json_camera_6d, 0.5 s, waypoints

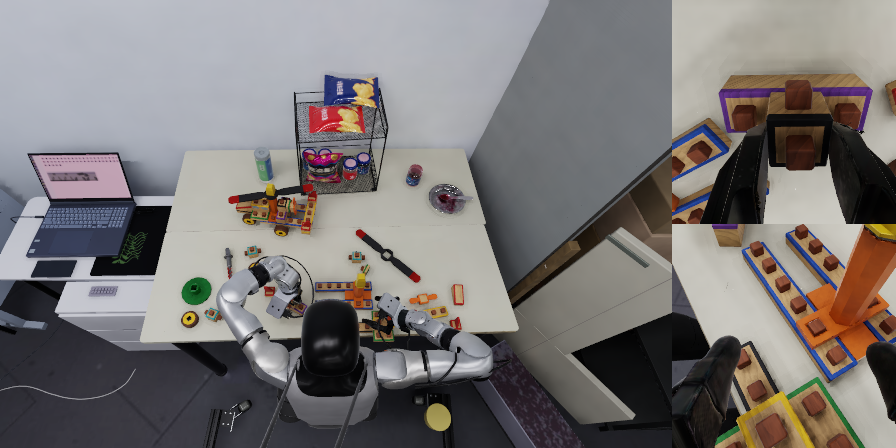R 114 265 1111, -73 -4 69, 48 -74 47, 70. L -140 242 1154, -4 53 84, -87 -44 24, 31. Camera 1169, 2 -53 -85
{"right": {"position": [0.114, 0.265, 1.111], "rotation": [-0.487, -0.672, -0.558, 0.484, -0.740, 0.468], "gripper": 0.070}, "left": {"position": [-0.140, 0.242, 1.154], "rotation": [-0.495, 0.724, -0.480, -0.868, -0.436, 0.239], "gripper": 0.031}}

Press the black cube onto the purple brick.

{"right": {"position": [0.114, 0.265, 1.111], "rotation": [-0.487, -0.672, -0.558, 0.484, -0.739, 0.468], "gripper": 0.070}, "left": {"position": [-0.138, 0.240, 1.157], "rotation": [-0.487, 0.740, -0.464, -0.873, -0.428, 0.233], "gripper": 0.045}}
